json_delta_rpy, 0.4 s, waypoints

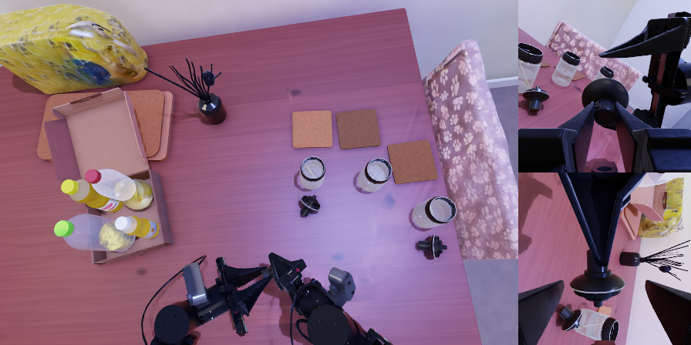R 280 36 172, 60 64 -48, 44 24 87, 87. L 267 68 165, 47 -88 0, -76 -40 51, 21. Camera 298 -5 851, 25 12 -96, 1 -99 -12

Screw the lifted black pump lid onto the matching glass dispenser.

{"right": {"position": {"x": 0.4, "y": -32.0, "z": -0.8}, "rotation": {"roll": -5.6, "pitch": -2.3, "yaw": -0.5}}, "left": {"position": {"x": -3.7, "y": 15.4, "z": 0.4}, "rotation": {"roll": 0.8, "pitch": 1.2, "yaw": 1.8}, "grip": 0.00}}
